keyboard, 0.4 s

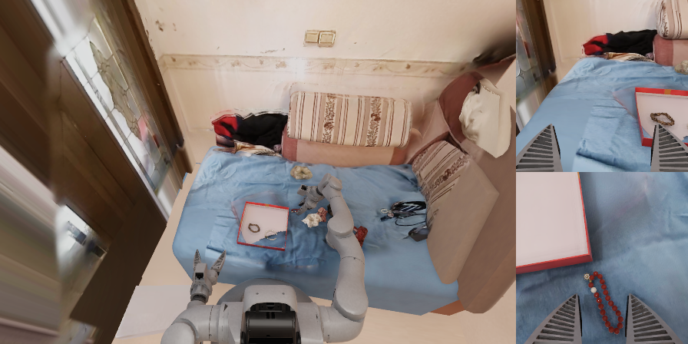R 232 1251 788, -34 93 13, 34 0 94, 59. L -236 1096 457, 1 38 93, 100 1 -2, 119. Camera 1273, -1 75 66, 100 2 0

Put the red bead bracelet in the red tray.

R> d1 f5
